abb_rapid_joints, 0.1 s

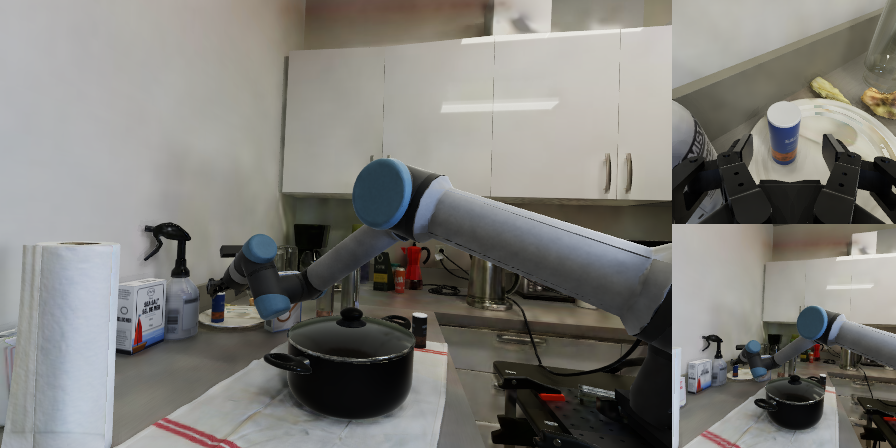R joints -206 -19 53 -181 -103 8, 917 -356 104, 64 -56 -53, -66 -75 0, 62. Camera 401 528 320, 21 -98 0, -98 -21 4
MoveAbsJ [-205.8,-18.9,53.3,-181.4,-103.0,8.2], vmax, fine, tool0;
g_MoveTo 61.7;

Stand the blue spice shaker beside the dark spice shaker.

MoveAbsJ [-205.7,-18.7,53.0,-181.4,-103.1,8.2], vmax, fine, tool0;
g_MoveTo 61.6;
